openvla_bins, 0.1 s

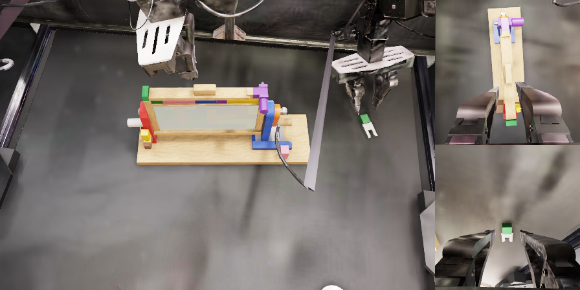R 300 -77 773, 12 75 65, 96 -25 11, 34. L -40 -118 564, 32 44 84, -6 89 -44, 20. Camera 699, -1 -43 -90

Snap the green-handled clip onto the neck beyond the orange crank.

129 130 130 128 128 128 121 128 128 128 128 128 128 73
